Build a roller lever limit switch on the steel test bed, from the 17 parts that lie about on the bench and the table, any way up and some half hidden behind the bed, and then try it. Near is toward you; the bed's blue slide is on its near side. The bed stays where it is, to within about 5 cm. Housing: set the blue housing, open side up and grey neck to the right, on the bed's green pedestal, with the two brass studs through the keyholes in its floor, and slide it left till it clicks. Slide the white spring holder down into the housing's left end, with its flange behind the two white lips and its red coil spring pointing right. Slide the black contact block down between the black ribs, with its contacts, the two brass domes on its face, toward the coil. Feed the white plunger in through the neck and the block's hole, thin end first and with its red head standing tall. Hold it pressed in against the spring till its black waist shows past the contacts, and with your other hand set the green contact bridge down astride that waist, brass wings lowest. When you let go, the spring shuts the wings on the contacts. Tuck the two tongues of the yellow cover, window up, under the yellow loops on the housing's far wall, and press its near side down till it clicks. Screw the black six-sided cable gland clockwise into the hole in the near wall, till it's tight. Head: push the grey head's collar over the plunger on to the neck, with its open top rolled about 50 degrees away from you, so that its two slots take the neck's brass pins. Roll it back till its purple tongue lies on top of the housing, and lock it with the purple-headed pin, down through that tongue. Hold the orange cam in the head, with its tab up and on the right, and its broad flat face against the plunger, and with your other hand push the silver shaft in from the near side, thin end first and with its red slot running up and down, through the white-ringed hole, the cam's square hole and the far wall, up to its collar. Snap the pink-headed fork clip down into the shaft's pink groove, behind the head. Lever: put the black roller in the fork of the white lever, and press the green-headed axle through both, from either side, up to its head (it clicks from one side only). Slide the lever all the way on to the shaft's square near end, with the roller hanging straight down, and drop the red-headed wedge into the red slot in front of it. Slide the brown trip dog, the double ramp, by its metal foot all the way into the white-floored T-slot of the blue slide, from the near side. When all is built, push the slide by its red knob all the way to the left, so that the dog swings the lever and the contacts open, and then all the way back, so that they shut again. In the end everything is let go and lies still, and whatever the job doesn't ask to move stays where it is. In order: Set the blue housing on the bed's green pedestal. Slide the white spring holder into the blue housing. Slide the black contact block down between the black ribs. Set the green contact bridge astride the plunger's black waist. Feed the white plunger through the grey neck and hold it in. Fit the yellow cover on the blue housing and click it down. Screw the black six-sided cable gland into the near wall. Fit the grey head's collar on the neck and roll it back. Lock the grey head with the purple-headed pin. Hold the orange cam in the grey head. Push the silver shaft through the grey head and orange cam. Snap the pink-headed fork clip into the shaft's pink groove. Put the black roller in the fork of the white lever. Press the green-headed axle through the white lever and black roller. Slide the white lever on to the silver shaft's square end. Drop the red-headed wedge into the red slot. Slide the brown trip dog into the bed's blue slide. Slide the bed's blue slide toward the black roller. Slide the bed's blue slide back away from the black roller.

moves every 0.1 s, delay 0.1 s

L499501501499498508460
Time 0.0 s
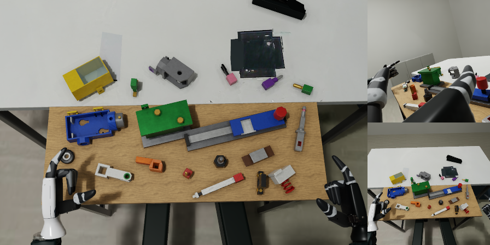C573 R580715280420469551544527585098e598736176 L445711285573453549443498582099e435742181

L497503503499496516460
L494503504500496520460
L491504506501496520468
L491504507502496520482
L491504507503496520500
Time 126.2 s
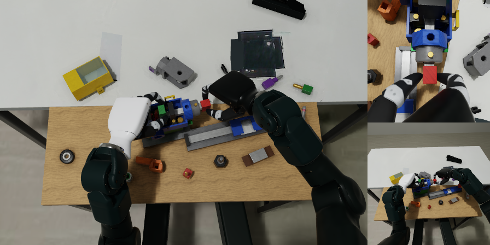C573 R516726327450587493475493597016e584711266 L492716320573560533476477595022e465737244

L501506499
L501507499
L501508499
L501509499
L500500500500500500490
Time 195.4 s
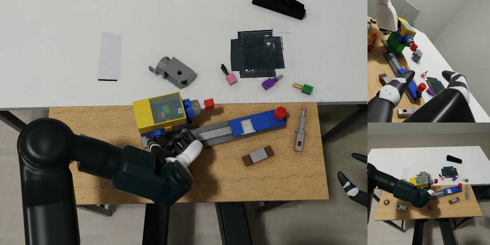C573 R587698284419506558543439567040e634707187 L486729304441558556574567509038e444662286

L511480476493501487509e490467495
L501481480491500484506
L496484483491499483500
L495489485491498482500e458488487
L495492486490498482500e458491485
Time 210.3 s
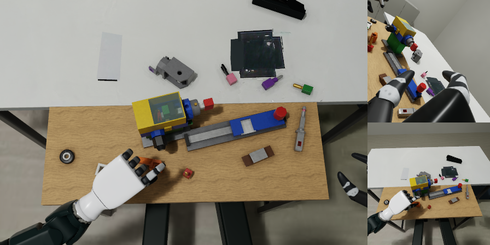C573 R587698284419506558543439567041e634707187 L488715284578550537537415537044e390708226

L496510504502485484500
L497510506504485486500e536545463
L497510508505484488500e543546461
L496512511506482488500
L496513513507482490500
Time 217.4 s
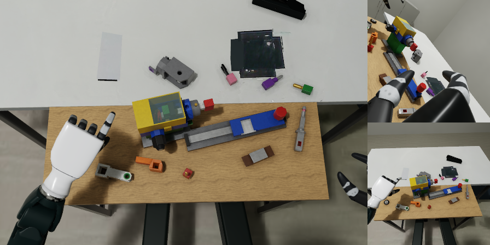C573 R587698284419506558543439567041e634707187 L461704309546559566533419549068e403725219

L496472540492500516500e482447563
L499480528496500511500
L504485529496500510500
L508494533491500512500
L507492528493500509500e504466538
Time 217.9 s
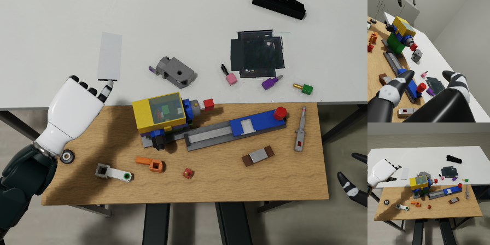C573 R587698284419506558543439567041e634707187 L459697322532575558549435558068e397708242

L512491528494501509500e508465537
L513499532492500511500
L512499530493500510500
L519501527494501508500
L521508528492500509500e523471533
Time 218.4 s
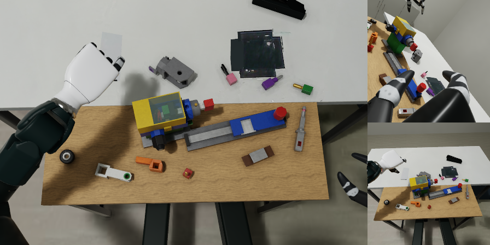C573 R587698284419506558543439567041e634707187 L462698336516587546558454567068e403694259

L523511529492500510500e526469533
L523512527493500510500
L525514525493500509500
L527519524493501509500
L519512516496501506500e523481518
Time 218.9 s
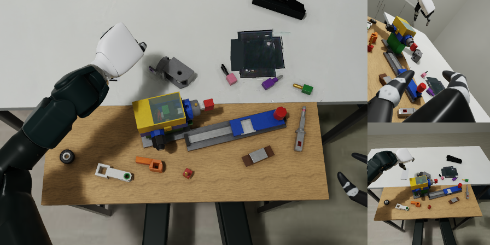C573 R587698284419506558543439567041e634707187 L472707349499595532564476573068e417684274

L520514514496500505500e521482515
L519518515496499506500
L524524517495500507500
L522517510497502504500
L521518508497501504500e525493510
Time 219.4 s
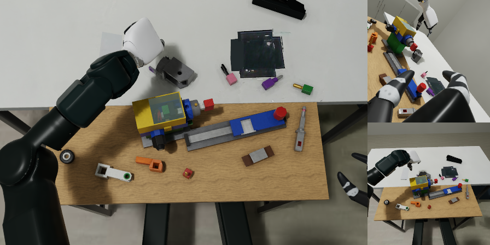C573 R587698284419506558543439567041e634707187 L480717356489597523565489575068e430680281

L521522509497500504500e528493509
L522526509497500505500
L520518505498501503500
L517515503
L513514504499500502500
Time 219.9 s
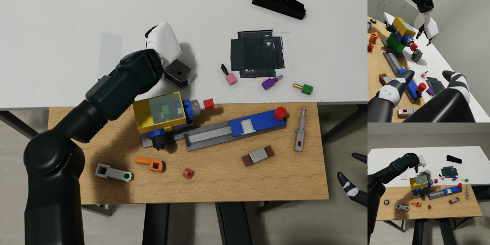C573 R587698284419506558543439567041e634707187 L489727359483597519566496575068e443679285

L511515503e518497503
L513513501e516495503
L509506502500501502500
L505504503
L506505502
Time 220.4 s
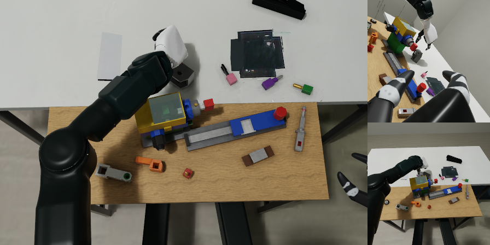C573 R587698284419506558543439567041e634707187 L492733360480596517565500576068e449679286

L506507501
L505508501
L505508501
L504508500
L503505500e505496501
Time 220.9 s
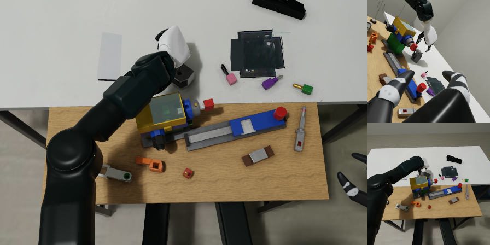C573 R587698284419506558543439567041e634707187 L493735361481597517565499576069e451680286

L502502500e503495501
hold
L502496502
L502497502
L501499501
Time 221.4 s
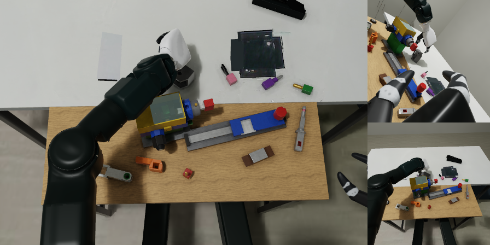C573 R587698284419506558543439567041e634707187 L493737360480597517566500576069e452679286

hold
hold
hold
L499506501499499500500
L497511502
L497513501
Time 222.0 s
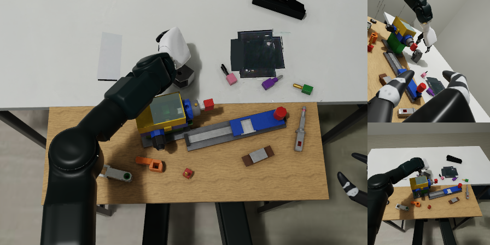C573 R587698284419506558543439567041e634707187 L493737361481597518565499576069e452679286

L499512499
L498512499
L498512499
L498511500
L499509499
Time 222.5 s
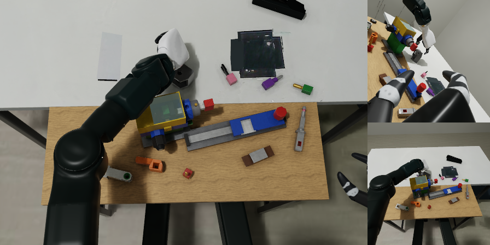C573 R587698284419506558543439567041e634707187 L493741362481597517564499576069e454681285

L499508499
L499508499e503498501
L499507499500501501460e502497501
L498503500500500502460
L500500500500500501460
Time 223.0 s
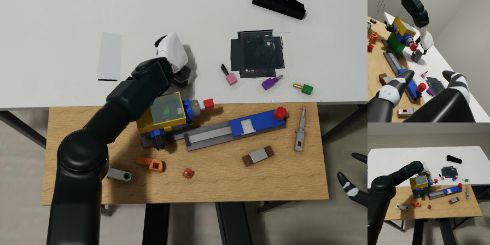C573 R587698284419506558543439567041e634707187 L492745362480597517565500576052e455682285

L501499500500500500460
L501500499500500500460
L500500500500500500460
hold
hold
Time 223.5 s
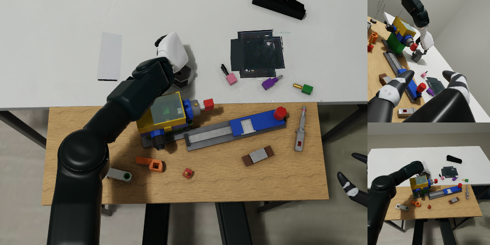C573 R587698284419506558543439567041e634706188 L492745362480597517565500576053e455681285

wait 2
R495500504493495503540 L500487500
R490499508487490505540 L500475500
R486497512488489504533 L501463498502500495490
R484494514490490503517 L501458497505500491490
R485494514492491503509 L498464496505500491490
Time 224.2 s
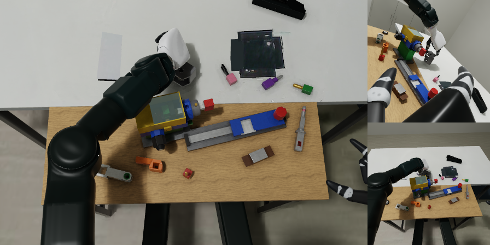C573 R583699287412508547539455580087e637703193 L493736361484597518565497576053e450677286

R483493515492491503500 L498467491505499489490
R481493518491490504500e498504527 L502467485506499486490
R484493516493492503500e496506523 L502473485505500488490
R482491518493492504500 L500476483505500487490
R478493519490490505500 L502476479505500485490
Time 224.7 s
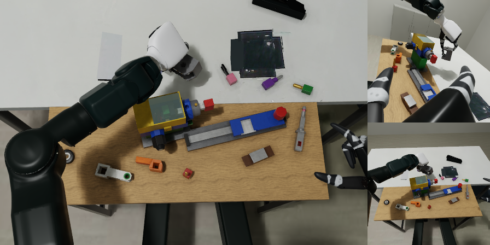C573 R575698294405509531528472592091e637703204 L495720356503596527563477575053e434673283

R482492516493492504500 L501481482504500488490
R481489518494492504500 L501481482505500488490
R476492521490490505500 L504476478506500485490
R480493517493492504500 L503482482505501488490e482523487
R478488519494492505500 L503482481505500487490e485531486
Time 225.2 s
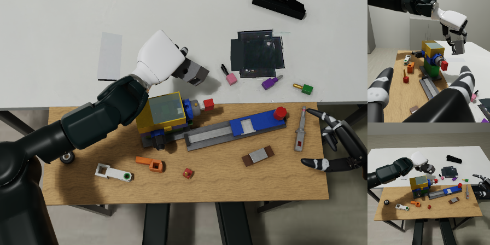C573 R566698301401506515515492599091e635703217 L497708346524591535555458572053e422677279

R473491521489490506500 L504481477506499484490
R479492517493492504500 L504488481504500488490
R478487518494492505500 L501487482505500488490e492531485
R473490521489489506500 L503480478507499484490e495540482
R478493516493492504500 L503487482504500487490
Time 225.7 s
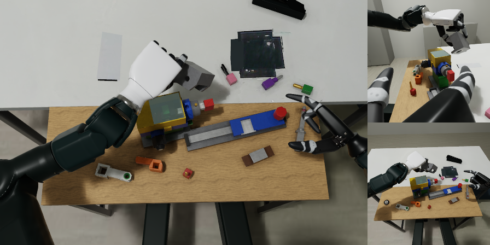C573 R558697308400500503503507600091e631704229 L499701339540582541546443568053e417688273

R476488517494492505500e479505529 L505494480503501488490
R471490518489489507500 L505487479506500485490e504540481
R477492515492493506500 L504487483506500488490e508537484
R474490514492492505500 L505495482503500487490
R471492517488489506500 L504495480505499484490
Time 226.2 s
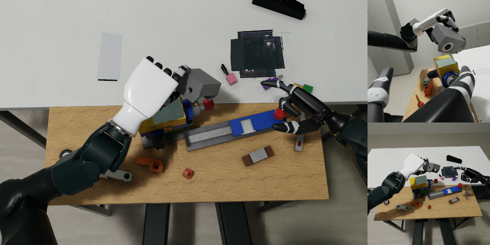C573 R546695316401491488486525596091e621705245 L501693328559565548530427562053e418705265

R465490520486487507500 L505494480508500481490e517552468
R464487518488488508500 L504503482506500481490
R473487512493492505500 L501509489502499487490
R477490508494493504500 L498507495501499495490
R479492505493492504500 L497500500e516518489
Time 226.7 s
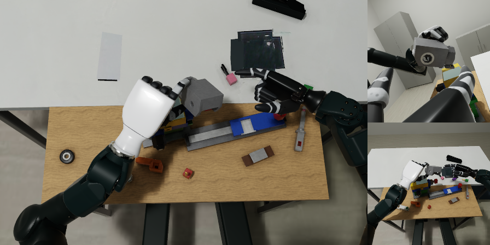C573 R534693323406478475468541585091e609703258 L504693321572545552512418556053e424722254

R481494506492493504500 L498497501e519518490
R482493504494494504500
R488495502497496503500 L498501501
R490496500498498502500 L497500501e516512493
R491497498498498501500 Le521515491
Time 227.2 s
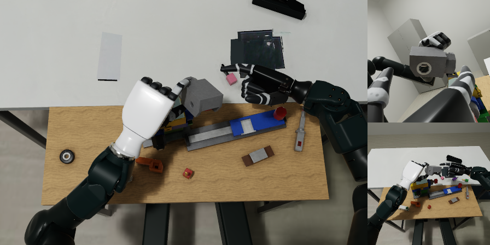C573 R528691325409471469459547578091e603701264 L503692321572544553511417554053e428726252

R492497498e499494504
R491497498498498501500e500493504
R493495499 Le515509495
R496494500 Le518510494
R498497500
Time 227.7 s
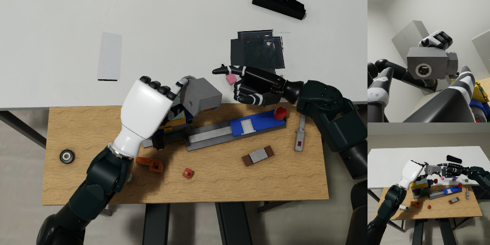C573 R524691324411469468456549575091e602700265 L503692321572544554511416553053e433730250

hold
hold
hold
hold
hold
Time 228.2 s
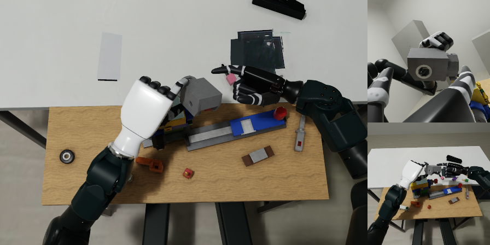C573 R524690324411469467456548575091e602700265 L503692321573543554510416554053e436731249

hold
hold
hold
R493498500497498501500
R488498500495496502500
R487497499496495502500
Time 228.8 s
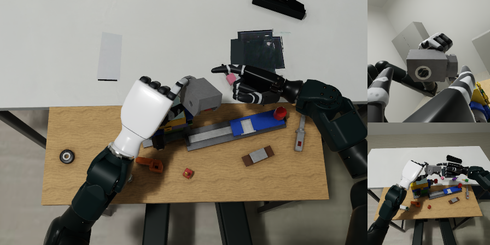C573 R523690325411468468455550574091e601700266 L503692321572543554510416554053e436732249

R487496497498496501500
R489495496
R491496496
R492497496e503494502
R494498497e504493502
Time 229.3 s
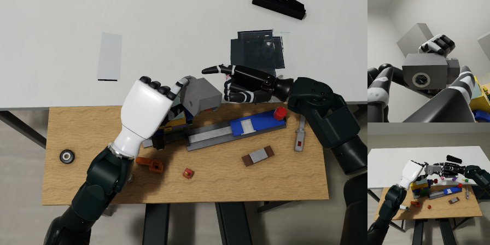C573 R519689324413466466452552571091e598699268 L503692321572543554510416554053e436732249

R496496498
R497494499
R497496498502500500460
R499498499501500500460
R500500500500500500460
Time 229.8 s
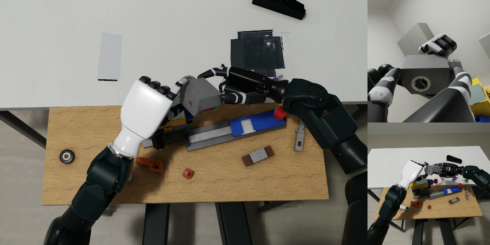C573 R516688323413465465451552570072e599697268 L503692322572544554510416554053e436732249

R500500500501501500460 L502500499
R500501500501501500460 L502500499
R500501500500500500460
hold
hold
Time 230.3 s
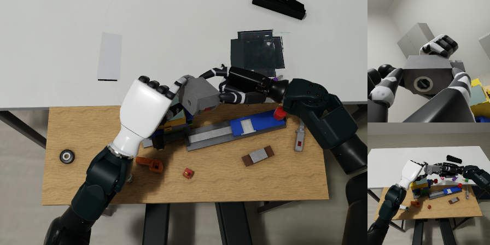C573 R516688322413466465451552571069e599697268 L502692322572544554510416554053e436732249

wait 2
L501500499500500500523
L501500499500500500523
L501500499500500500518
L498500501499500500506
L497501502
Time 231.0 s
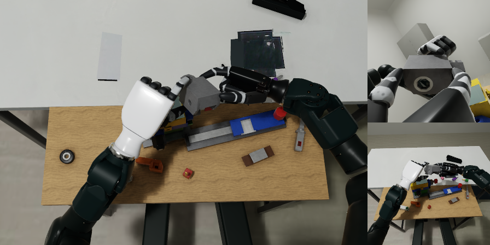C573 R516688323413465466452552571069e599697268 L504692321573543553510416554064e436732249

L498501502
L498501501
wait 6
L492495494
L484490488
R501500500505502495490 L473489484500499495500
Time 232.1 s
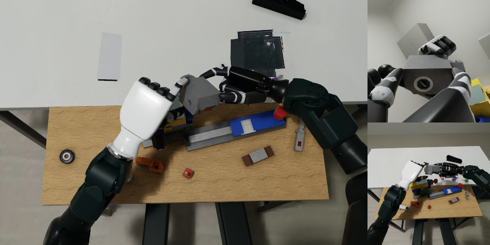C573 R516688323413465465452552571069e599697268 L502691320573544553511417555065e435732248

R502501501509503490490 L468494482498498492500e490511476
R504500501509503490490 L470500484497498492500e494512475
R506498503509503491490 L470502484497499492500
R505500502510503490490e513480502 L468503484497499492500
R506501502510503490490e513479501 L465504485498498493500
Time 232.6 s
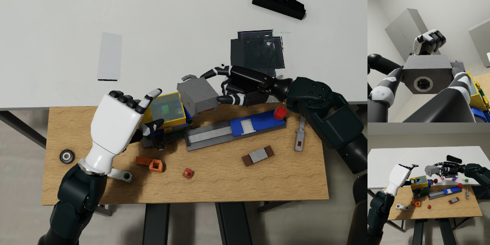C573 R516690322408482465461549578069e602694268 L488688312577537551500419558065e429735239

R508497503511502491490 L465505484498498493500
R508495504512503491490 L464507483498498493500e487507465
R507499503511503491490 L465507484497498493500e488505466
R507501501511502491490 L465507485497498493500
R508502503511502490490 L464507484497498493500
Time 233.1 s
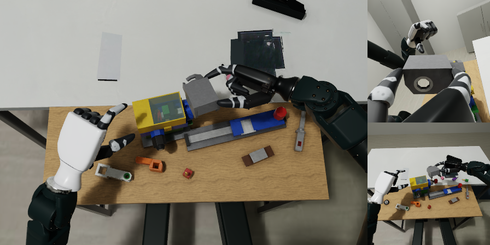C573 R518691323406503467471540587069e606687268 L472690305581529551489422561065e421737224

R507500503511502491490 L464508485497497493500
R507499503511502492490 L464509486497497493500
R507501502512501492490 L464509485497498493500
R507502502511501492490 L464509486497498493500
R508501502511501492490e508485498 L464510486496498493500
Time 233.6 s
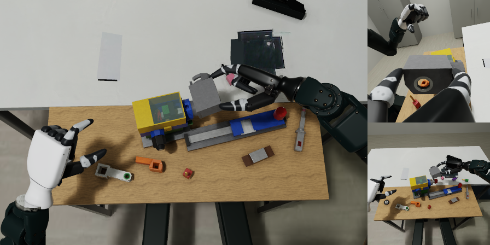C573 R520694323407524472478528594069e609683268 L456692297584520551478426564065e414736209

R508502502512501491490e508485498 L463510485496498492500
R508499504513501492490 L464510485497497493500
R508498504512501493490 L464510486496497493500
R508502502512501492490 L464510485496498491500
R507503502512500492490 L464509486496498492500
